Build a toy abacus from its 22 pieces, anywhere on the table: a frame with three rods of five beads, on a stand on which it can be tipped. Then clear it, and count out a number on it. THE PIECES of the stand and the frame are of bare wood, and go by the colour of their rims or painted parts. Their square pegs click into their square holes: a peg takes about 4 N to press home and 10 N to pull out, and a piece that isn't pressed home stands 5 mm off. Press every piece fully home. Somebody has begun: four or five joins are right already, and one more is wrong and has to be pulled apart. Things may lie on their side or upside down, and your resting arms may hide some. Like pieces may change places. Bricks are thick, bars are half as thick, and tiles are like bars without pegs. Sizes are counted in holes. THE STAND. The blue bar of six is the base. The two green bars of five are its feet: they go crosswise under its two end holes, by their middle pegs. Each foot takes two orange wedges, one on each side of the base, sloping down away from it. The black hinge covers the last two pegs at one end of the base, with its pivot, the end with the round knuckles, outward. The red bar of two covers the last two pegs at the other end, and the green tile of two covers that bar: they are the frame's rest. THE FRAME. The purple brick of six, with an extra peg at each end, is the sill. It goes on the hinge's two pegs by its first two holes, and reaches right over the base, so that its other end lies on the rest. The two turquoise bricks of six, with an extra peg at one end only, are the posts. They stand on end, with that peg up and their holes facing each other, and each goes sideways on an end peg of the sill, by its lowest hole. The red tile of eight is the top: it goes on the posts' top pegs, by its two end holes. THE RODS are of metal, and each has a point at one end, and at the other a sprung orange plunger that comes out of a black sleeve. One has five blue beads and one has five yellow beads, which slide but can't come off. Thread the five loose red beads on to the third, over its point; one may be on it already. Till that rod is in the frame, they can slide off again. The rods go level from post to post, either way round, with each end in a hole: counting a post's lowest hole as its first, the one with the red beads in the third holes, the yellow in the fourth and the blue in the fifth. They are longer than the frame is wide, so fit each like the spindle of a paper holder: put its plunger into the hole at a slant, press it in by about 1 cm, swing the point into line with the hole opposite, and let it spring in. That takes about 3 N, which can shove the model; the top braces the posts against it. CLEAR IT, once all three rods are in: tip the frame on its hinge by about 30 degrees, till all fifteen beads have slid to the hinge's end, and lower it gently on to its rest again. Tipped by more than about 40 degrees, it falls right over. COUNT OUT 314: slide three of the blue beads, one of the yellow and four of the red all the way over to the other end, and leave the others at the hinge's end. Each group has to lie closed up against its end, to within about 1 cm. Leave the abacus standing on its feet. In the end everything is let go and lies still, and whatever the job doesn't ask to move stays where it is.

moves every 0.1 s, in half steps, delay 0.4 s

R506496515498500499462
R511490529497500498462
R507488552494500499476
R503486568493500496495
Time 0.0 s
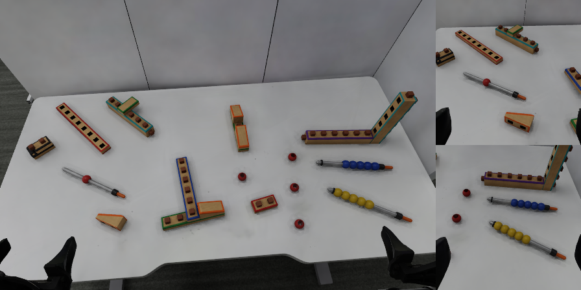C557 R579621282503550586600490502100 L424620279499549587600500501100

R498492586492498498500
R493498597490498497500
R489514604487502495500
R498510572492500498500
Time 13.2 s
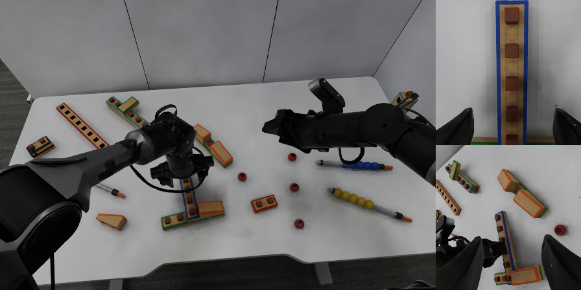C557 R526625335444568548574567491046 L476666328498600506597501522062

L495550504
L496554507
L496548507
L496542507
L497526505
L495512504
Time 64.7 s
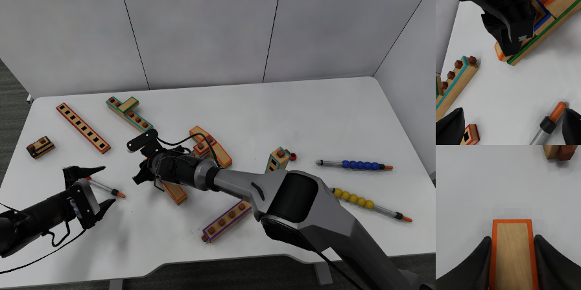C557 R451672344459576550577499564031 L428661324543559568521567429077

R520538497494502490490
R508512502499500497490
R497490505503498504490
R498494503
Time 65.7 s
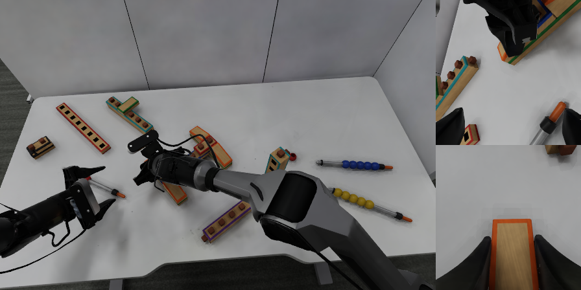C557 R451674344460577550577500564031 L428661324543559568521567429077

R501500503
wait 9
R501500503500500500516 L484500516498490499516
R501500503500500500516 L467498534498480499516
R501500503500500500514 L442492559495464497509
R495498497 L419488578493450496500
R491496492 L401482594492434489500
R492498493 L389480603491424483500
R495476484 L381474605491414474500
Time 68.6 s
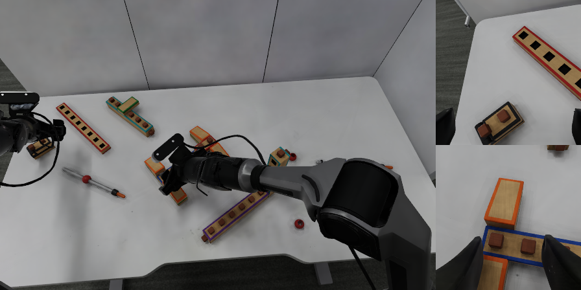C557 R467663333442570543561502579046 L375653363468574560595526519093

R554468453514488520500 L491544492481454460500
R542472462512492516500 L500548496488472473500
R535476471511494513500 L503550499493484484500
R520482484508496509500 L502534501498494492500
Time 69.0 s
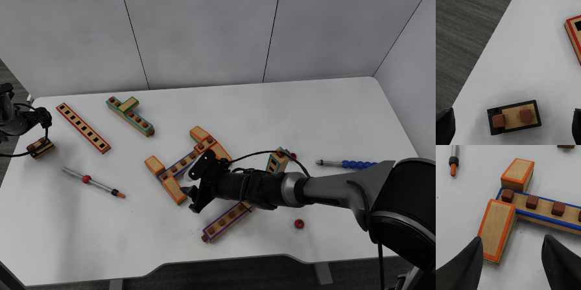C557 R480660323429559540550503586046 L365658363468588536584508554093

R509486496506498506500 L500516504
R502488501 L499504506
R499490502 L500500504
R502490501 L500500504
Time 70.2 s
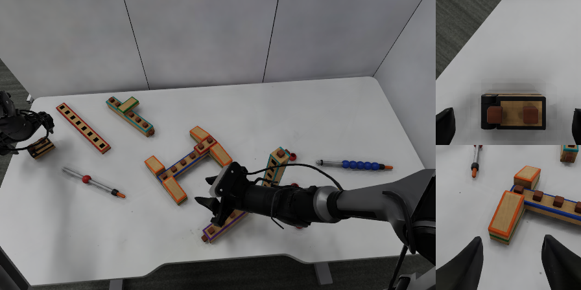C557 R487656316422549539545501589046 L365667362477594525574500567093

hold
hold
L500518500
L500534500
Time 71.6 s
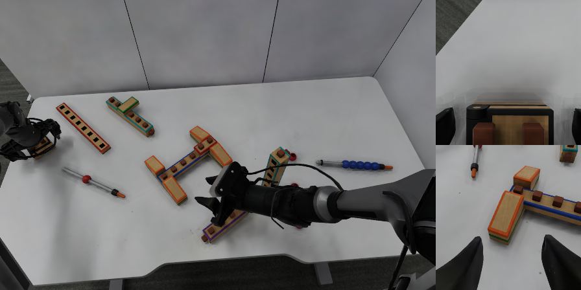C557 R487656316422549539546501589046 L365677363478594526574499567093

L501504494497500501460
L501504494497500501460
L501504494
L501504494
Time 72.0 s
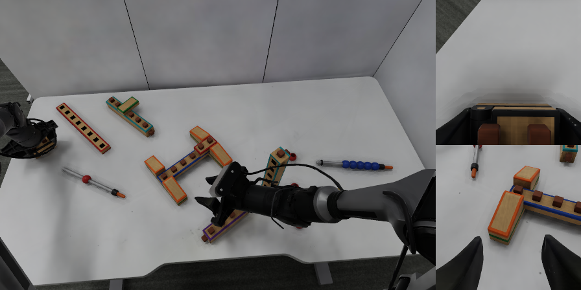C557 R487656316422549539546501589046 L365678363478594526574499567063

L500504496
L500504496
L502504497
L502504497
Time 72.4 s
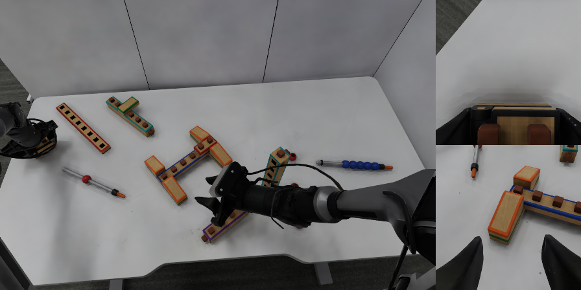C557 R487656316422549539546501589046 L364677363477594526574499567063

L502504497
L500504496
L502502497
L502502497
hold
L501478498
L500454500
L529440505
L556424518503502499490
L596422533507502499490
L628428538508502498490
L648440531508502498490
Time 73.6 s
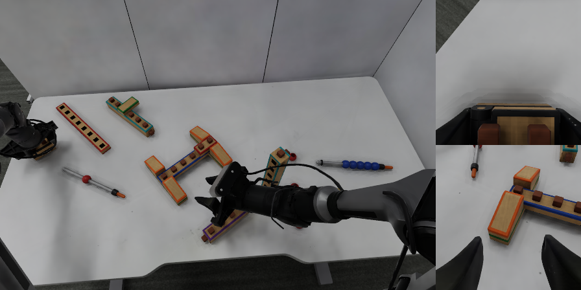C557 R487656316422549539546501589046 L365677361478595522574501568063

L658450520506502497490
L659456507506500497490
L659458500506498497490
L657460490506498497490
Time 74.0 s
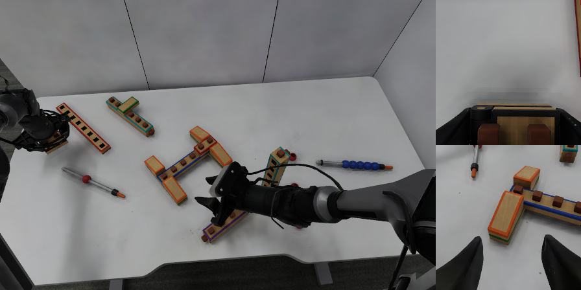C557 R487656316422549539546501589046 L381669363479596520575502566063

L657462483508500498490
L653462469507500499490
L650464463509500500490
L644464453510498499490
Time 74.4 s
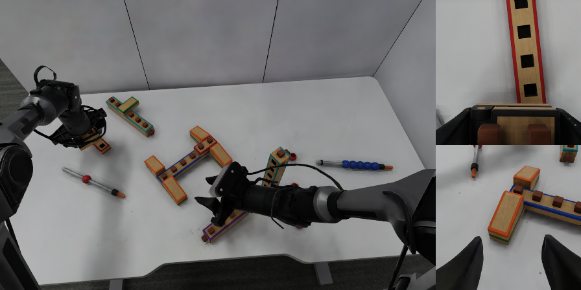C557 R487656316422549539546501589046 L407665362480596519576503565063

L638466447512498500490
L623468445513498498490
L611472446513498498490
L592476451511498497490
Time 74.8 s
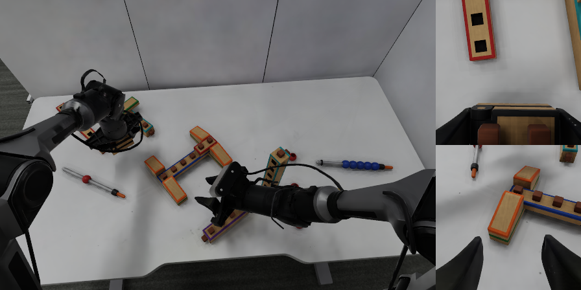C557 R487656316422549539546501589046 L432663355479596520577504564063

L579480457511498497490
L558494471509498496490
L544506483509498496490
L530508496507500495490
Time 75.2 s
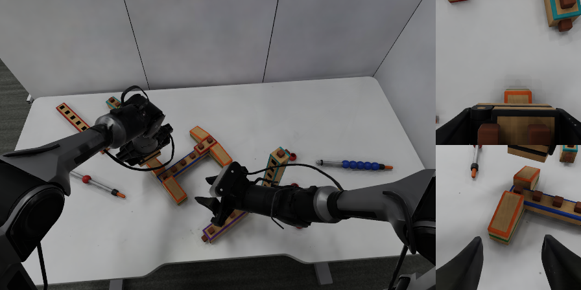C557 R487656316422549539546501589046 L451661344477595523577504563063

L525506505508500493490
L520504509508500493490
L519504511506500494490
L517502510506502494490
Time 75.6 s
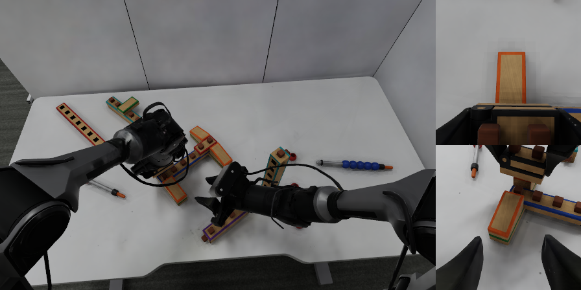C557 R487656316422549539546501589046 L458662338475594523577504564063

L517498510505502496490
L516494512506502494490
L516492512506500494490
L516492512506500494490
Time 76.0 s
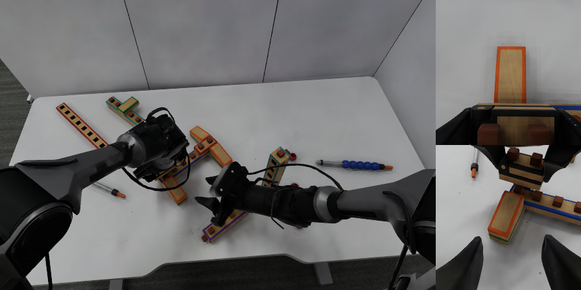C557 R487656316422549539546501589046 L459664337475594524576503565063

L516492512506500494490
L515492511505502496490
L511494509
L508494507
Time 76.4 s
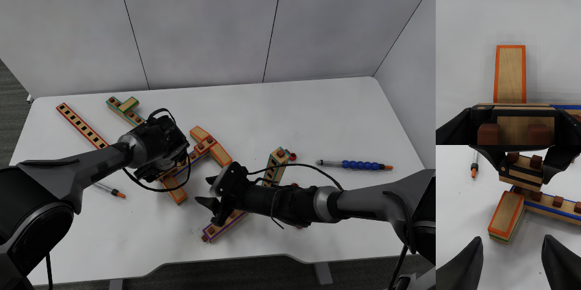C557 R487656316422549539546501589046 L459664337475594524576503564063

L506496506
L503498504
hold
hold
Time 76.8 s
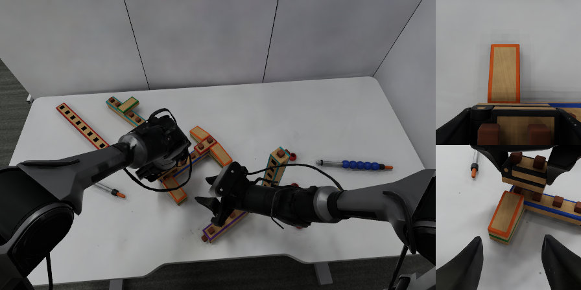C557 R487656316422549539546501589046 L460664338477594526577501564063

hold
L504502497501498498490
L506504497
L506508497
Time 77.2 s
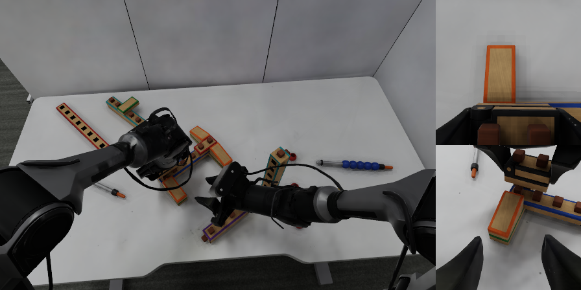C557 R487656316422549539546501589046 L461663338477594527577500564063

L505512496
L500514496
L498514495
L497512494
L495514493
L493514492
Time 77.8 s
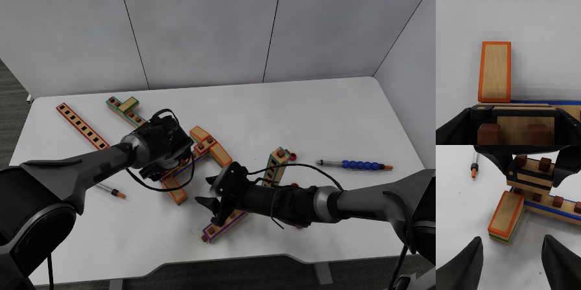C557 R487656316422549539546501589046 L462664338478594528576499565063

L492514491
L492512491
L493510492
L493508492
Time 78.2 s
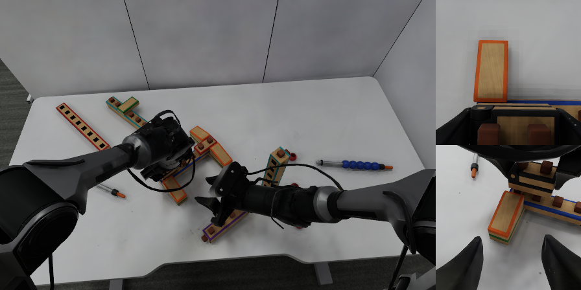C557 R487656316422549539546501589046 L463665339479594528576498565063

L493508492
L495506493
L497504496
hold
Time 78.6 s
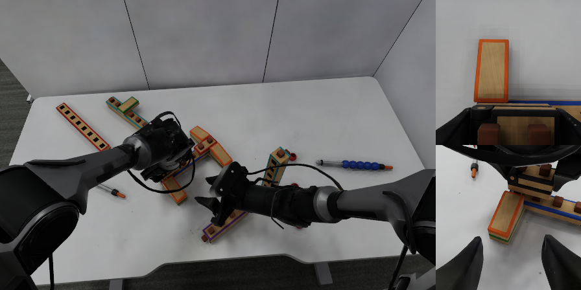C557 R487656316422549539546501589046 L463666338479594528576498564063

hold
hold
L497500501
L495498504499498497490
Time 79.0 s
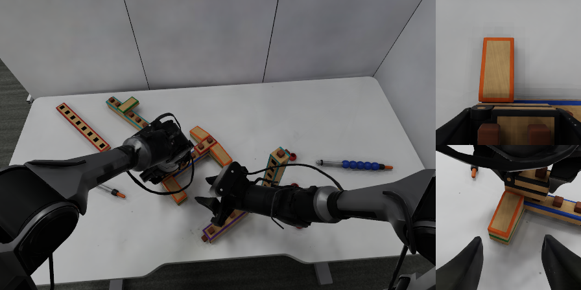C557 R487656316422549539546501589046 L462666338478594527576499565063

L495498504
L495498504
L502498501
L505498498500502500490
L505500498
L503502499
hold
L500504500
L501506498
L499506497
L499508497
L499508497
L498508495
L498508495
L498508495
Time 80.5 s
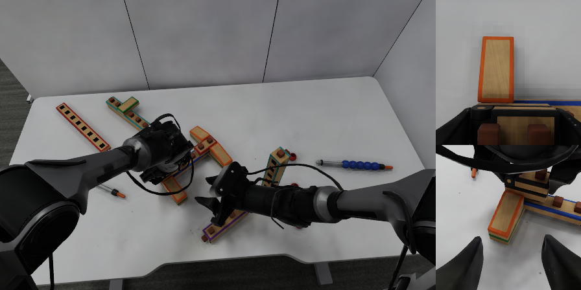C557 R487656316422549539546501589046 L462667338479594527576499564063

L498506495
L500504496
L499504497
L499502497
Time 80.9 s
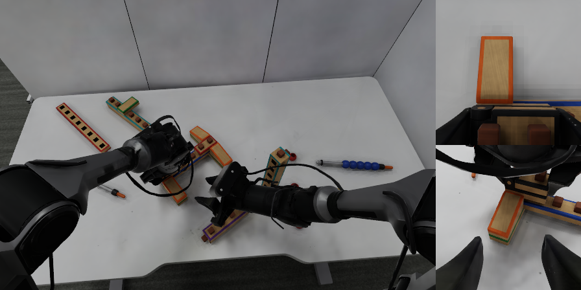C557 R487656316422549539546501589046 L462668338479594528577498564063

L499502497
L499502497
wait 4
L498514492495498502490
L495528488491496504490
L490550474485494506490
L486574460477494508490
L488568461478494506490
L486556464481494505490
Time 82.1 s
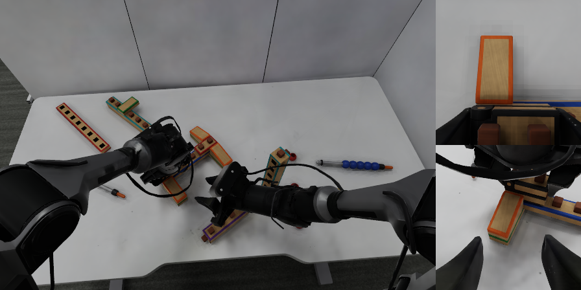C557 R487656316422549539546501589046 L462668337479594528577498564063

L493534480489496503490
L498512495497498501490
L500504500500498500490
L500496504502500501490
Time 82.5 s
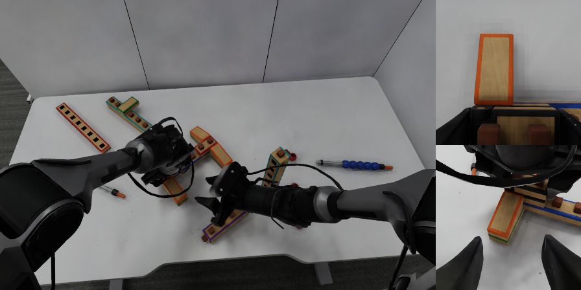C557 R487656316422549539546501589046 L462670337478594527576499564063

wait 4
L500500500500500500514
L500500500500500500511
L500500500500500500509
L499496502
L498494503
L498496503
L502472501
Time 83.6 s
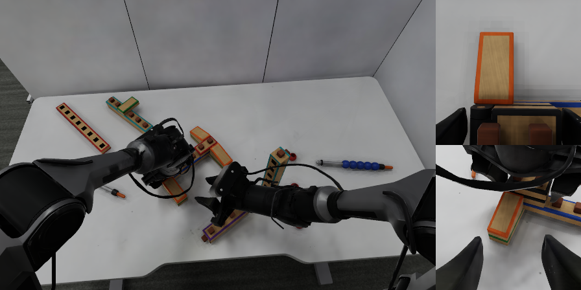C557 R487656316422549539546501589046 L462670337478594527577500564073

L505448496
L505432512496510495500
L509426528492522491500
L510440556487540486500
L503454575485550482500
L499468596491560479500
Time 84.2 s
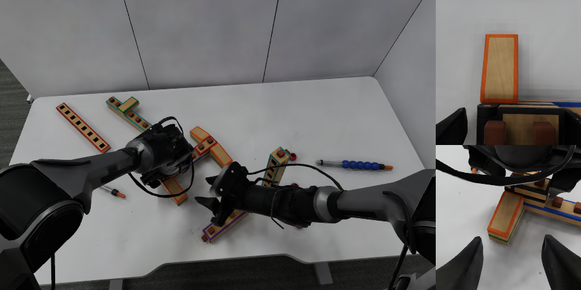C557 R487656316422549539546501589046 L462668337477594526577501564073

L494480604496566479500
L485486608505568480489
L477484611511570481489
L465484611520570481493
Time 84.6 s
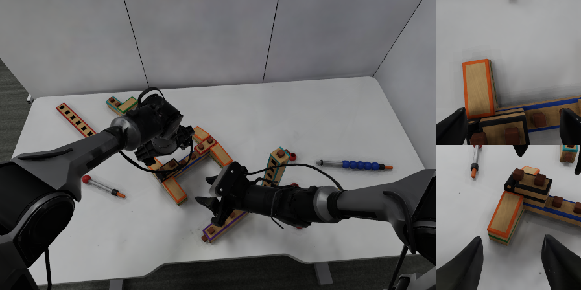C557 R487656316422549539546501589046 L463658346489597524588499547073

L458482612526570482500
L447482610533568486500
L438480610539566488500
L427480606545562493500
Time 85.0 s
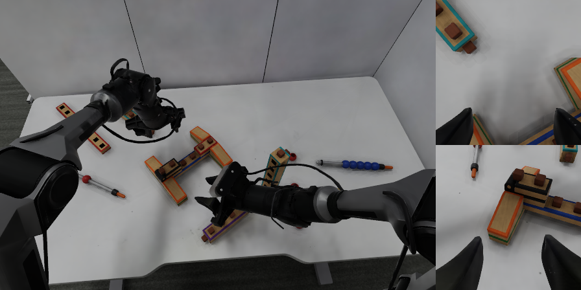C557 R487656316422549539546501589046 L459658363508597523599489513063

L419478603550558496500
L417482591551552499500
L418482585552546502500
L428490570546536503500
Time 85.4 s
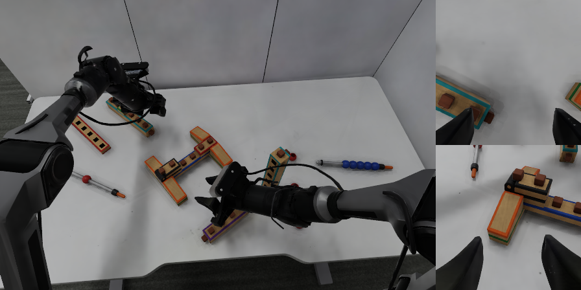C557 R487656316422549539546501589046 L449657380526592530595481474062

L437496559543528506500
L459510541530516503500
L480522528520508502500
L494512519512502500500
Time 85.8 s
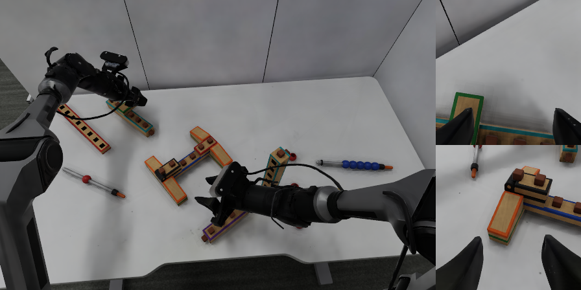C557 R487656316422549539546501589046 L435658393538583541582489444062

L498504512508500498500
L498496508506498497500
L498492508505498498500
L498492508504498497500
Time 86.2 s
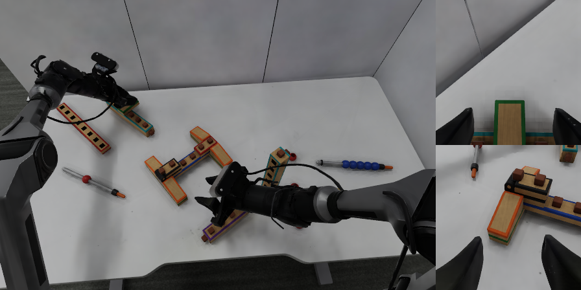C557 R487656316422549539546501589046 L428661398541578547576500435062

L498490508504496497500
L498490508
L499492506
L500494504
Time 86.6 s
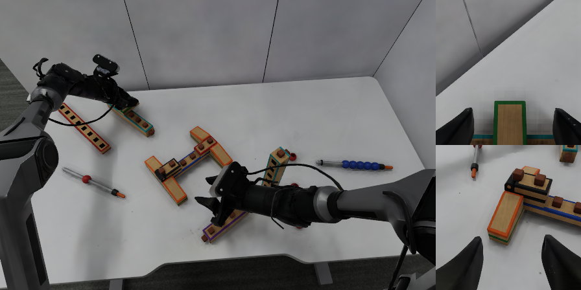C557 R487656316422549539546501589046 L428663398541578548576500435062

L501494503
L499496502
L499496502
L499496502
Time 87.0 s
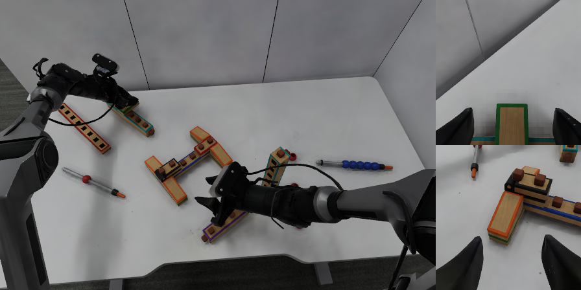C557 R487656316422549539546501589046 L428662399541577549576500435062

L500496500
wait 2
L500512500
L500524500
L500536500
L501550498
L500554496
L500554496
L501540494
L501528494
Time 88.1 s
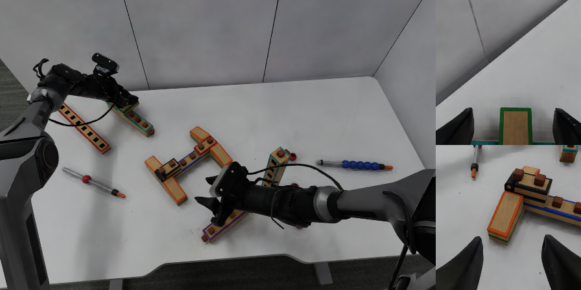C557 R487656316422549539546501589046 L428663400541575551577501436062

L501520494497502501460
L499518493497500501460
L499518493497500501460
L498516495497500501472
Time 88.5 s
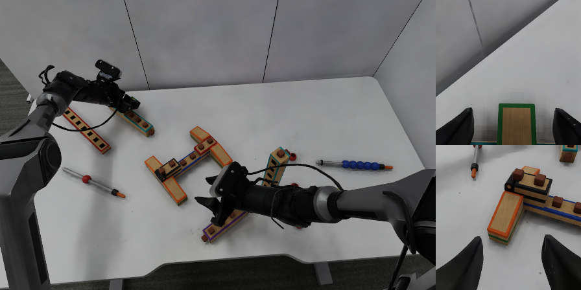C557 R487656316422549539546501589046 L428668400541576551577501436062

L493512496499500502486
L488510498
L490510497
L491510495
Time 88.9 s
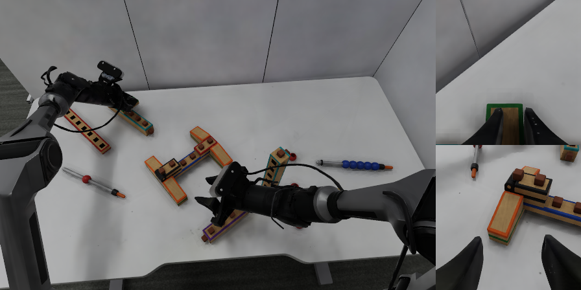C557 R487656316422549539546501589046 L430669400543575550576500435007

L493508496
L493508496
L493506496
L495506497
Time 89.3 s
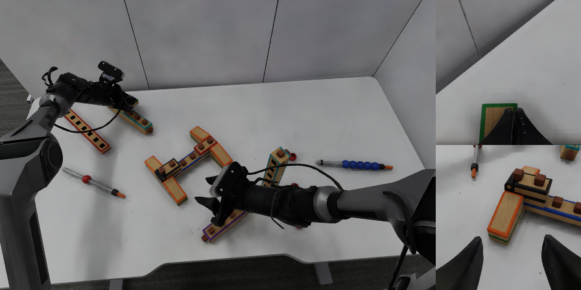C557 R487656316422549539546501589046 L430669400542575551576501435000

L495506497
L495506497
L497506498
L497506498
L499496497
L501484498500500500500
L498476499
L497468501
L498464503498500499540
L500462509498500499540
L506462510500500500540
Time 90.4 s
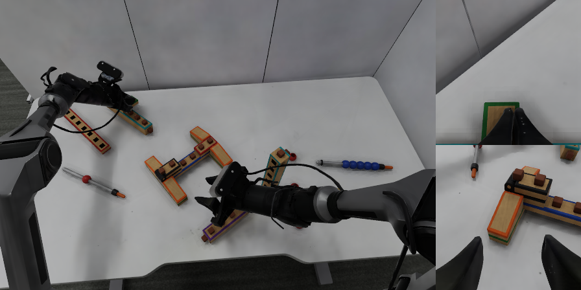C557 R487656316422549539546501589046 L429669400542575551576501436000

L520462509502502497526
L527464509502502497512
L529464510505504496500
L529466510505504496500
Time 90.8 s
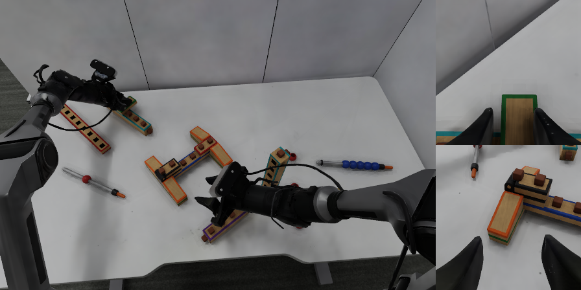C557 R487656316422549539546501589046 L424668400539577550578501438037

L531468510505504496500
L531468510505504496500
L531468510506504497500
L527474506504504497500
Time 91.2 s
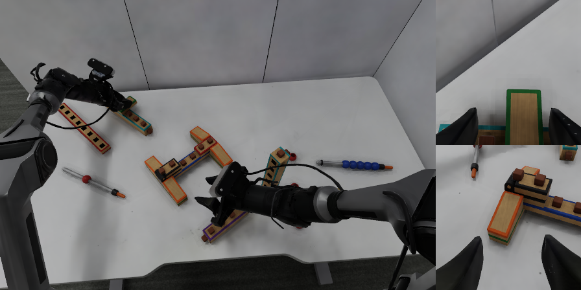C557 R487656316422549539546501589046 L423667399539578549579500438055

L521480503
L511482504
L503488502
L499492502
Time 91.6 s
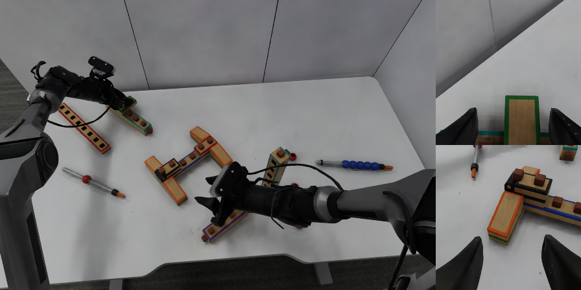C557 R487656316422549539546501589046 L425666400539577549578500437055

L499496502
L500496500
L500496500
hold
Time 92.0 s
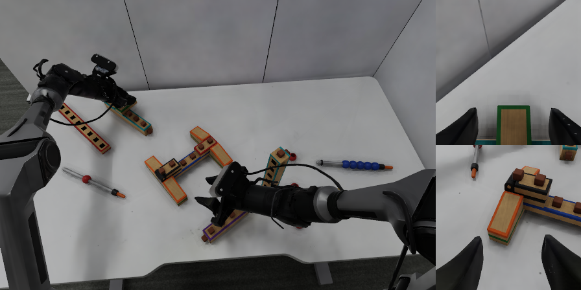C557 R487656316422549539546501589046 L427664400541577549577500437055

hold
hold
hold
L502514501
L505526503
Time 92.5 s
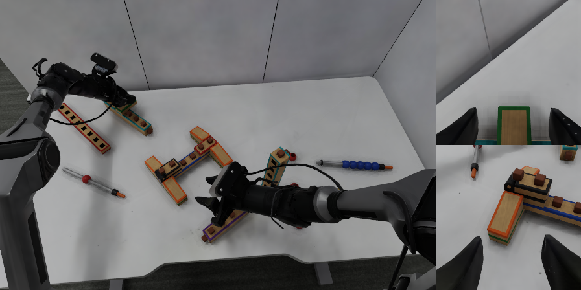C557 R487656316422549539546501589046 L427663401541577550577500437055

L505538503
L503550502
L503556499
L503556499
L501544498
L501532498
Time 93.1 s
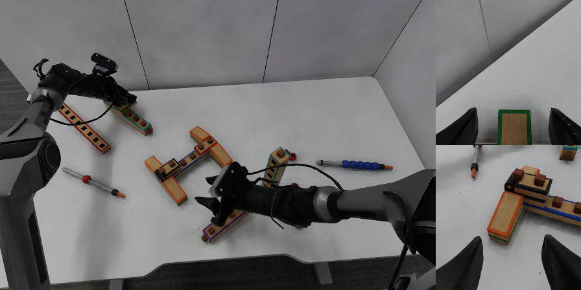C557 R487656316422549539546501589046 L427664401541576551578500437055

L502524497
L501522498
L502522497
L501518498
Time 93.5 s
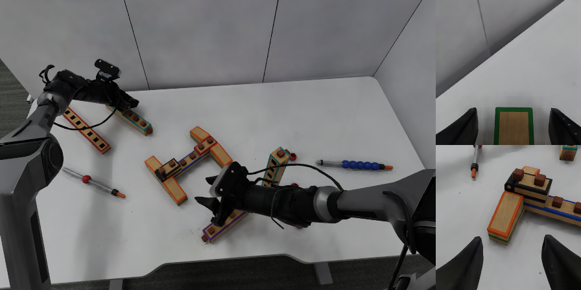C557 R487656316422549539546501589046 L427669401541576551578500437055

L501512498
L500506500
hold
hold
